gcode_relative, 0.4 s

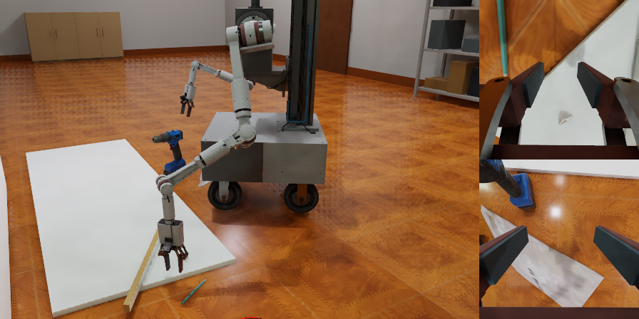R 503 -466 319, 21 16 -97, 59 -81 -1, 78. L 307 764 58, -2 -2 -100, 98 -20 -2, 43. Base. Camera -31 2055 960, 7 -94 -34, -100 -8 0

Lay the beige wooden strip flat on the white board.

T2 G91 G1 X107.1 Y-64.2 Z28.4 A1.2 B-0.7 C12.8 S44.0
